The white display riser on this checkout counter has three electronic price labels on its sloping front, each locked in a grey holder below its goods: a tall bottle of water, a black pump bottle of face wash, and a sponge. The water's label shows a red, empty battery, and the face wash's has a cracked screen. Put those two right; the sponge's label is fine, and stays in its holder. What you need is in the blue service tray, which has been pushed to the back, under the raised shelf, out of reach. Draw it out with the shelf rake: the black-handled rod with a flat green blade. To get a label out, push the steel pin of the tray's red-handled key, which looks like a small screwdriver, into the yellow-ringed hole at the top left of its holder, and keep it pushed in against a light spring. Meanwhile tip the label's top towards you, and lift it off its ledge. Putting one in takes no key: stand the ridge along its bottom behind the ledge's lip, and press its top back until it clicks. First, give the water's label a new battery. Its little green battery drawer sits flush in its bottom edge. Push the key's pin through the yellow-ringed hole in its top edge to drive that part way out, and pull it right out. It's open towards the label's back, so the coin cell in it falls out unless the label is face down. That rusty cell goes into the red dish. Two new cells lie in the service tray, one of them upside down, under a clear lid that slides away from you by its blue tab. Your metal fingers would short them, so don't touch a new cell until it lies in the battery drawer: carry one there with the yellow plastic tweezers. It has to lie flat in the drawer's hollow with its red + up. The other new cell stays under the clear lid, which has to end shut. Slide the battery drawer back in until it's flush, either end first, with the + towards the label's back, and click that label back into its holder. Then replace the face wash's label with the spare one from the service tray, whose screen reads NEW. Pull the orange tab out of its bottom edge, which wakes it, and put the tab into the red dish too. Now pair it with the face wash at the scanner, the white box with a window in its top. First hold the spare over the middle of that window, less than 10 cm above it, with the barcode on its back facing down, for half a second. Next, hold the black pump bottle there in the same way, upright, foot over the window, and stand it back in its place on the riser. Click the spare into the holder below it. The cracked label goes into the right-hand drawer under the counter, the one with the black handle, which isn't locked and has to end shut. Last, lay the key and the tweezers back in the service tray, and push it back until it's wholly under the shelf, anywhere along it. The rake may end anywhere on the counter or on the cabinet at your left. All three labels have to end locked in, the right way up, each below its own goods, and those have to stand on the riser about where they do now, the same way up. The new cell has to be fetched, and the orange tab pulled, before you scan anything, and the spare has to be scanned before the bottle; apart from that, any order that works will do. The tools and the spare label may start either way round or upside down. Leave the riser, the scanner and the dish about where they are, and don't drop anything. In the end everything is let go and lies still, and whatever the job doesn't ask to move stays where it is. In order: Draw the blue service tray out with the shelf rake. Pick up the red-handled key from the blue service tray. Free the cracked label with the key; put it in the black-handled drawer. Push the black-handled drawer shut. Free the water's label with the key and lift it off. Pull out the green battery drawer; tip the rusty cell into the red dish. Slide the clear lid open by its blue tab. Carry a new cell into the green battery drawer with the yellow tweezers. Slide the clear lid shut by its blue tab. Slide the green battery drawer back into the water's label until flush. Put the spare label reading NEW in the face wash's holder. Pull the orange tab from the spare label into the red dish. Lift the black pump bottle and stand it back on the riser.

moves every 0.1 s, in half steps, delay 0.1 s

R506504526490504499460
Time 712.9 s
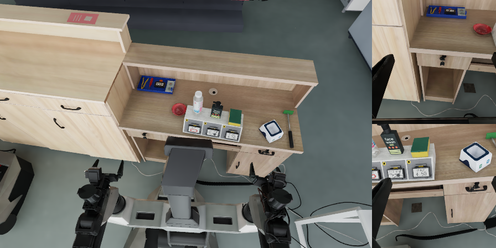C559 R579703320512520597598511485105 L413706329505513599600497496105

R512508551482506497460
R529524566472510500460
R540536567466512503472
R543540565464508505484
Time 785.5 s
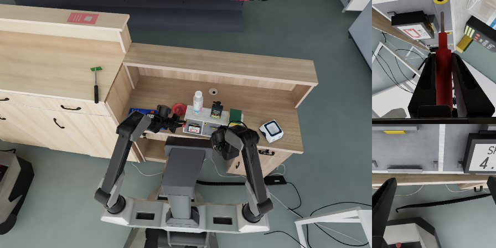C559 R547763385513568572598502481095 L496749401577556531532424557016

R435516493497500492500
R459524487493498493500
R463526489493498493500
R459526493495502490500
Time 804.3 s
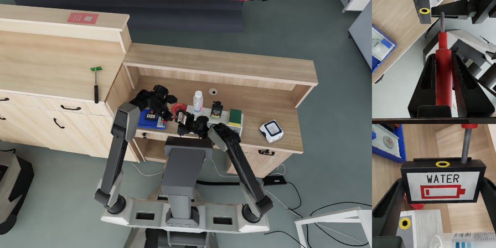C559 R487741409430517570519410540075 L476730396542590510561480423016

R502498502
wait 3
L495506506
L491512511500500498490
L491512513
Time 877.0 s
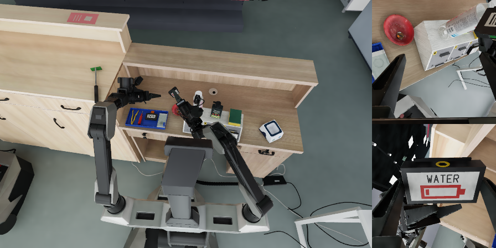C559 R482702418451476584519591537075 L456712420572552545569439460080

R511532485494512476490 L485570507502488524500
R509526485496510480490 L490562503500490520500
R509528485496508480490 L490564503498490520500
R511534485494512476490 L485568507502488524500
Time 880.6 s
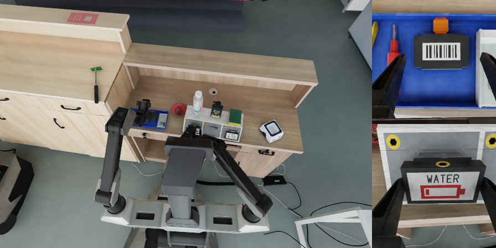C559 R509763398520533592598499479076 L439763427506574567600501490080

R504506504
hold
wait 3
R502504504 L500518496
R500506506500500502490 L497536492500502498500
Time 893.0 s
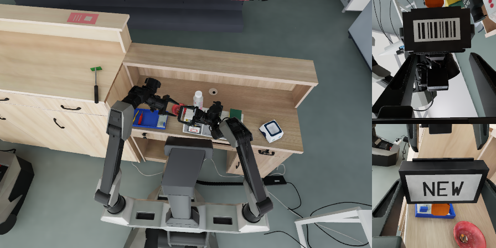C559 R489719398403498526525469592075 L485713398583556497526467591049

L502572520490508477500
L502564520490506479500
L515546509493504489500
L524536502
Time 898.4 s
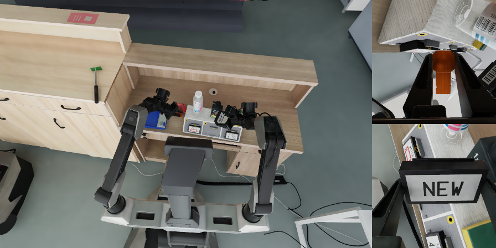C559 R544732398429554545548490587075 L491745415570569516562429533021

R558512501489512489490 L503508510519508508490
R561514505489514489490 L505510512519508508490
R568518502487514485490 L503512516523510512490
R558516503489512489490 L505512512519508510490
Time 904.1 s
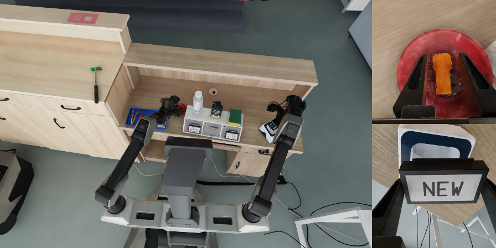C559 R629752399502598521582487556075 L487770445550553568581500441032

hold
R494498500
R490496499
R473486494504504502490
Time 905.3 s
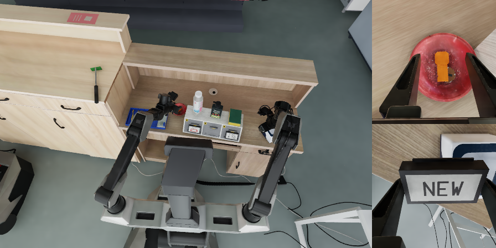C559 R610752393503594533590483540075 L481758443546560566583498444049

R455490494510504499490 L452464508496490502500
R449492494514510501490 L448464502492488505500
R435498485512510503490 L436458499489486507500
R431496486514508503490 L430446504492486505500
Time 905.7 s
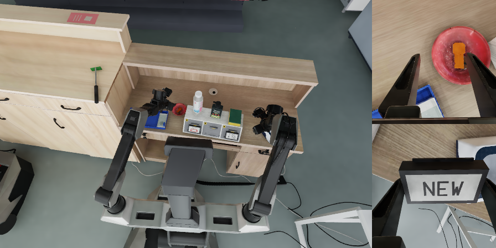C559 R601752391504592539593482533075 L471751443540564566587497450049

R433494487516508501490 L432444502492486505500
R433494485516508501490 L433452495490486505500
R433494487516508503490 L435452493492486505500
R435494489516510505490 L433450493494486504500
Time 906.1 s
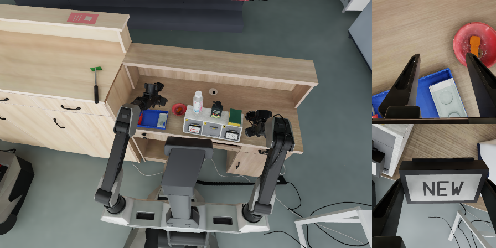C559 R591752389507588546595480524075 L461743443533568565590497457049

R435494489518510505490 L433450491492486503500
R435494491518508505490 L433454491494484502500
R437496491516506505490 L433454491494484504500
R439496495516506505490 L433452489496486504500
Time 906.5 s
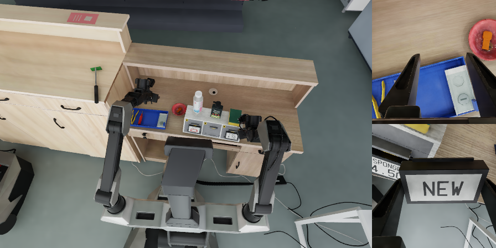C559 R579752386509582556597481512075 L447733440525573564594497467049

R442498497519508507490 L433454487496486502500
R442500499519506507490 L431452488496484502500
R444504497516506505490 L431456486496484504500
R444508497514506505490 L431458488498484504500
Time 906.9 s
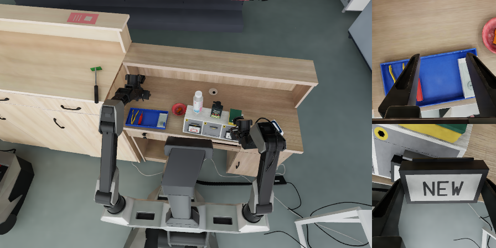C559 R570751387511574566599484503075 L435724438518575564597498475049

R444510499514506505490 L429456488500484502500
R444510503516506505490 L429458486498484502500
R462508499510502503490 L453476492498490502500
R462512501508502503490 L453476492500490502500
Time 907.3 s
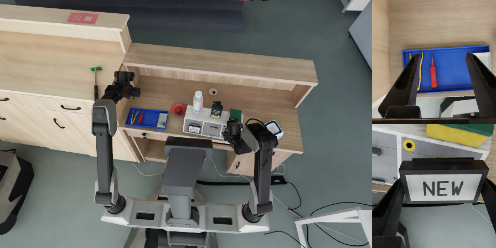C559 R561752387512568573599487497075 L423717435511575565599498484049

R458510505514506505490 L443472489500488502500
R445512509517506507490 L426464484498484502500
R440520505516506505490 L422462484500482500500
R438522505516504505490 L426464484502484500500
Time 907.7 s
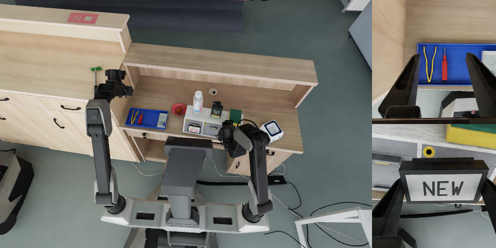C559 R554753389515559579599491488075 L412712433506576565600499493049

R438524505516504505490 L426466484502484502500
R444528503514504505490 L426468480500484502500
R448528502514504505490 L428472480500484500500
R452530500512504503490 L426468482502484500500
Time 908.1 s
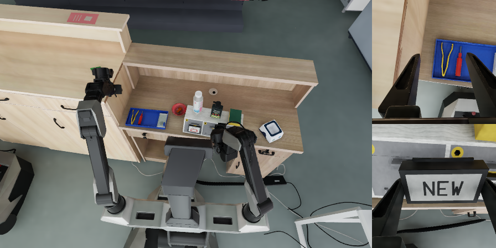C559 R545756390517550585598496482075 L399706429499576565600499503049

R458528501510504503490 L424468480502484502500
R464528501508502503490 L428470480502484502500
R472524502506502503490 L436474481502486502500
R480518502504502502490 L453478486502488500500
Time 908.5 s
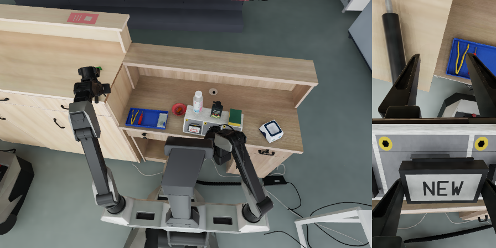C559 R539761391519545587598498479075 L386701426492575565599500513049

R488514505 L463484487502490500500
R493510507 L467486489502492502500
R497510508 L469486488502494502500
R499508508 L475490490
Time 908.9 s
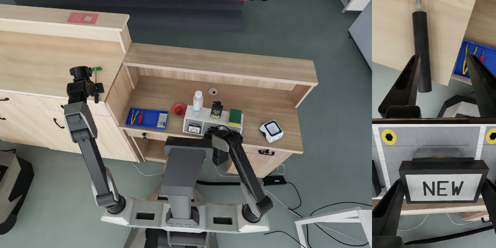C559 R538763392520544587598498479075 L380698423488574566598500519049

R500506506 L479494492500496500500
R500504506 L481494493
R500504506 L483494493500496500500
R500504506 L482494495
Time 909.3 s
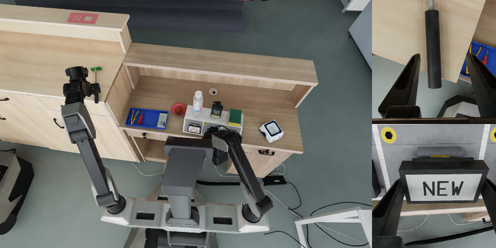C559 R538764392519544587598499479075 L377697422487574565598499520049

R500504506 L484494495500496502500
R500502506 L488494497
L494498498
L494498498
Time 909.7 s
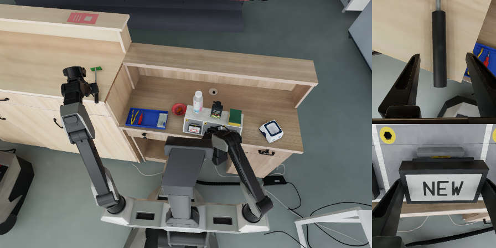C559 R538764393519544588598499479075 L375697422486574566598499521049

L494498498
L496498498
L496498498
hold
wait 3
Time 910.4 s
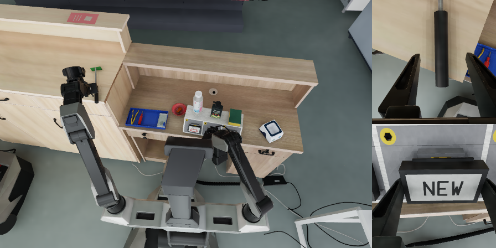C559 R538764393519544588598499479075 L375697421485574565598500522049

hold
R500502502 L501526508
R502504504502500500490 L499552516
R502506504 L501570518
R502510504 L503576518
R500510504 L504560522
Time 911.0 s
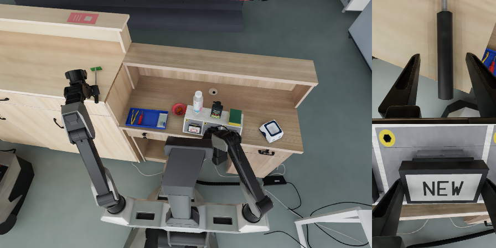C559 R538765394519543588598499479075 L373705425484573566597501523049

R502508506502498500490 L502544524498500498500
R502506504 L503524518500498500460
R502506502 L505510510500500500460
R500506502 L508502505500502500464
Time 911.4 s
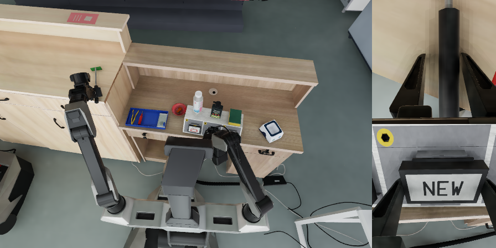C559 R538766395518542589598500480075 L373711427484574565597501524020

R502506502 L506502503500502498481
R502508498 L506500503500502498481
R499512492 L504502504500500500481
R499516490 L512472499502504500490
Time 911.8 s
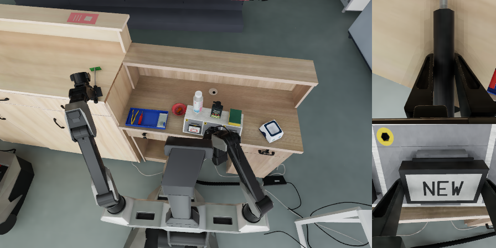C559 R538766395519541589598500480075 L373711428484574565597501523020

R499518488 L518444497502506500490
R497518488494500498490 L537446483506512500490
R495518486492498499490 L556462473512516501490
R497518486490498499490 L567488460506518500490
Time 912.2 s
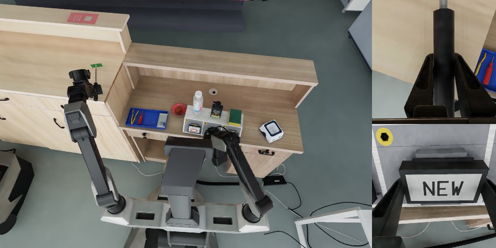C559 R538767394519542589598500479075 L379703425488571569599500517020

R498510494490500501490 L564506453502516500490
R500510496484500501490 L560510449504514502490
R500510498484498501490 L558510447504514502490
R498508498482498501490 L556514445502512500490
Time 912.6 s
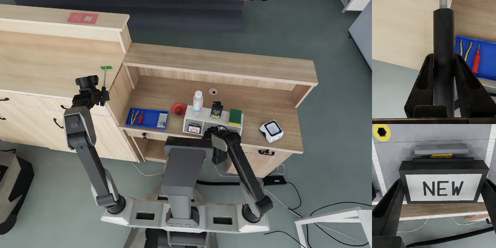C559 R538767395519547586598500479075 L390705416494570572600501507020

R498508498480498504490 L552520444502512500490
R500508498480498504490 L548524446500510502490
R500508500482498503490 L544530446498508502490
R500508500484498501490 L544534446498508502490
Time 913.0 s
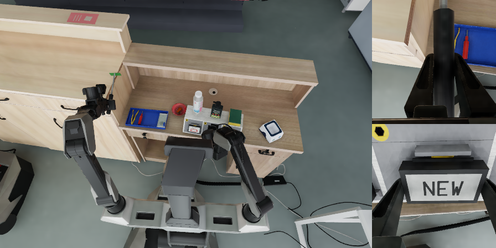C559 R538768395517556581598500479075 L400709407499569572600501500020

R500508500486498501490 L542536446498506500490
R502508500488500503490 L540538447498506500490
R502508500486500503490 L538542447496504500490
R502508502486500503490 L536544447494504500490
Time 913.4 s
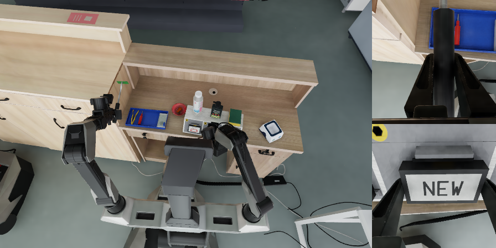C559 R538768395516563576598499479075 L407717397501570572600502497020

R502508500492500503490 L536546449494504500490
R502508500 L534548451494504502490
R502508500 L534550451494504500490
R500504496502500500490 L532552453492504501490
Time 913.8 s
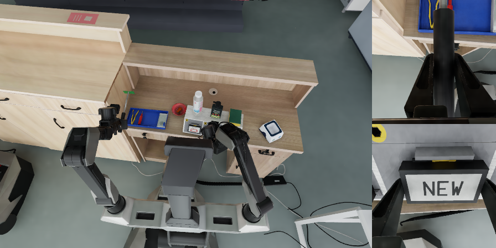C559 R538768395516565575598499479075 L414726388502572569600503494020

R499502492506498498490 L530554453490504501490
R499500490508498495490 L530556453490504501490
R499500490 L530560451488502499490
R501502492 L530560449486502499490
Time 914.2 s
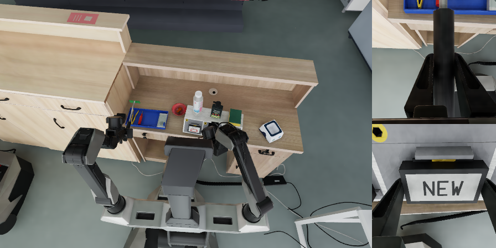C559 R538768395516561578598500480076 L419735379503576565600502492020

R501502492 L528558452488504501490
R501502492 L526556452488504501490
R501502492 L524554450486504499490
R499502492 L520548454488502499490
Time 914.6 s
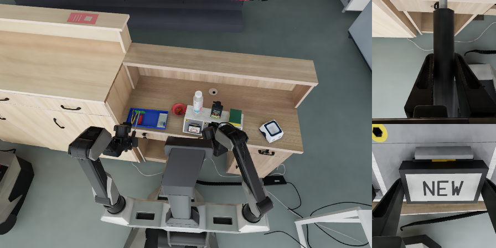C559 R538768395516561578598500480076 L424746371505581559599501490020

R500502494 L513534467492502501490
R500502494 L512528471492502501490
R500502494 L510524475494502500490
R500502494 L508520475494502500490
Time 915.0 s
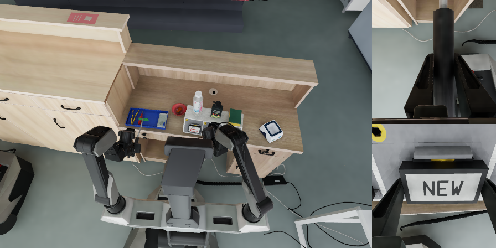C559 R538768395516561578598500480075 L427751365506583556599500489020

R500502494 L504518478494500500490
R500502494 L505514484
R500502494 L505514486496500502490
R500502494 L505514486
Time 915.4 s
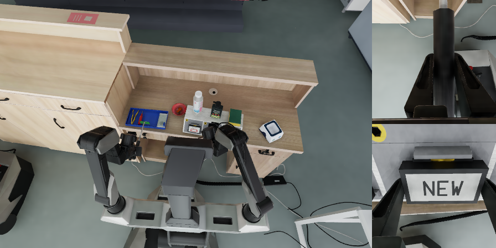C559 R538768395516561578598500480076 L428754362506584553599500489020

R500502494 L503512486496502500490
R500502494 L503510486
R500500494 L501508490
R500502494 L502504496
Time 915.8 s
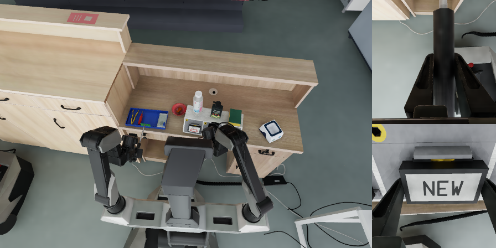C559 R538768395516561578598500480076 L429755360506585552599501488020

R500502494
R500502494
R500502494
R498500494
R500502494
R500502494
R500502498496500500490 L500522502498500500490
R500500504494502502490 L500544506496500500490
R500500504494500502519 L499550514494500500490
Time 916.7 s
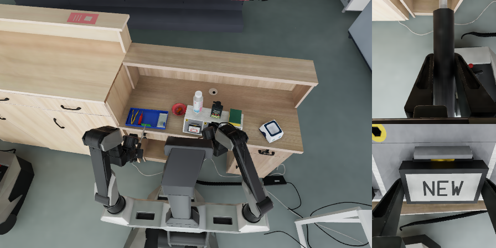C559 R538768395517562577598499479075 L429759361506585552599500488020

R500500502498500502519 L500540522
R498500502498500502517 L502520544
L502510552
L504504568506500500490
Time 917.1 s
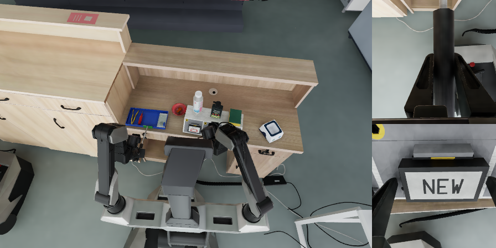C559 R538769395517564575598499479093 L430765366506587549599500487020

R498496504 L505504580508500499490
R497472484 L505504582508500499490
R493450466502500500500 L504504578508498497490
R491448467 L503500560508498497490
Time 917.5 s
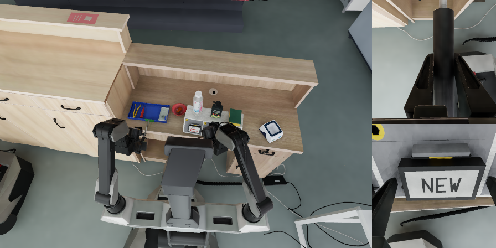C559 R539765392517564575598499478093 L431766379507586551599500487020

R490440499510500497500 L501500556508500499490
R500436524514502495500 L500502554
R503432536516504497500 L503502562506500500490
R505428542518506499500 L503500562506500500490
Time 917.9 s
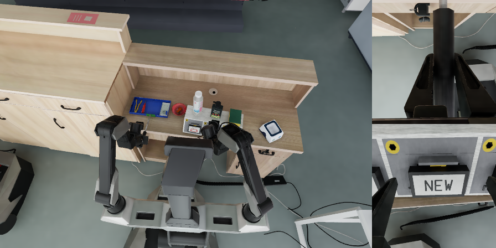C559 R538754394519558579597499477093 L432767388507584553599501486020

R506428544520506498500 L501500562506500498490
R508434544518504497500 L501500560506498498490
R510436543518506497500 L501502564508498499490
R510432543518506497500 L502502570508500499490
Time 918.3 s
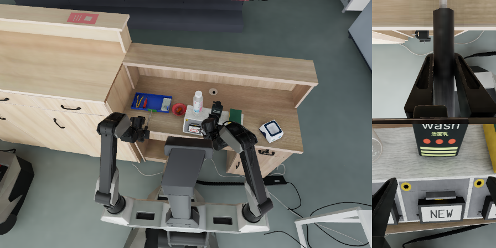C559 R539742402523548585597499474093 L433768398508583555599500486020

R507446534514504499500 L501500560506500500490
R505472518508504499500 L501500564506500500490
R504492506 L502502574508500499490
L503502586510500499490
